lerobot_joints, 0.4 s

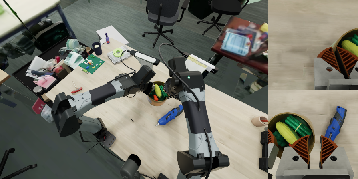R joints 40 117 131 -85 11 39, 364 10 234, 36 7 -93, 0 -100 -8, 23. L joints -20 78 64 -37 -9 -19, 364 145 185, 64 -6 -77, 0 -100 8, 5. Camera 3 -5 807, 40 29 -87, 57 -82 0
{"right_j1.pos": 40.0, "right_j2.pos": 116.7, "right_j3.pos": 131.0, "right_j4.pos": -84.9, "right_j5.pos": 10.7, "right_j6.pos": 39.3, "right_grip.pos": 22, "left_j1.pos": -19.7, "left_j2.pos": 77.7, "left_j3.pos": 63.7, "left_j4.pos": -37.3, "left_j5.pos": -8.7, "left_j6.pos": -18.8, "left_grip.pos": 5}

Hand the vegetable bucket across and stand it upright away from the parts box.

{"right_j1.pos": 41.1, "right_j2.pos": 113.6, "right_j3.pos": 121.7, "right_j4.pos": -78.6, "right_j5.pos": 12.2, "right_j6.pos": 40.0, "right_grip.pos": 22, "left_j1.pos": -19.7, "left_j2.pos": 77.7, "left_j3.pos": 63.7, "left_j4.pos": -37.3, "left_j5.pos": -8.7, "left_j6.pos": -18.7, "left_grip.pos": 0}
